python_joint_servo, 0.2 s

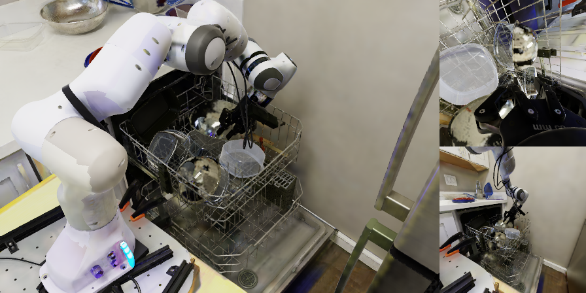R joints 3 63 -5 -74 28 102 -69, 580 82 -181, -49 40 -78, -64 45 63, 41. Camera -229 -538 711, 57 45 -68, 62 -79 -1
arm.servo_j([0.045, 1.094, -0.090, -1.283, 0.492, 1.782, -1.206])
arm.gripper.move(0.041)

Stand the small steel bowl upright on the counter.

arm.servo_j([0.057, 1.176, -0.100, -1.204, 0.449, 1.760, -1.220])
arm.gripper.move(0.040)
